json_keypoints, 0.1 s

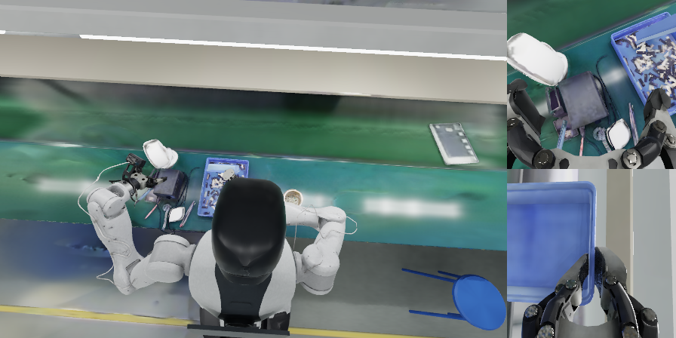R 385 120 255, 64 74 23, -36 2 93, 6. L 355 438 289, 75 -33 -58, -41 -91 0, 120. Camera 16 -23 1234, 37 2 -93, 7 -100 1
{"right": {"points": [309.1, 31.7, 226.9, 390.2, 119.7, 242.5, 380.8, 120.2, 267.0]}, "left": {"points": [265.7, 477.8, 358.7, 326.7, 373.7, 289.6, 383.8, 501.7, 289.3]}}

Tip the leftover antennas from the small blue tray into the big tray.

{"right": {"points": [285.3, 28.6, 198.1, 360.6, 118.1, 226.6, 350.9, 118.5, 244.1]}}
